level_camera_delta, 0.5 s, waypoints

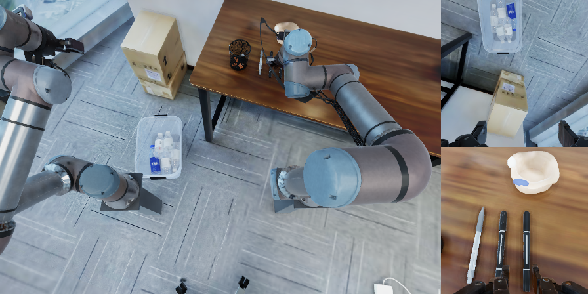R 250 846 680, 6 90 43, 99 -2 -10, 30. L -495 642 573, -1 87 49, -100 1 -3, 87. Camera 909, 0 94 35, 100 0 0

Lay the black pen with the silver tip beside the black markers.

R379404534437458490501 L500500500500500500501
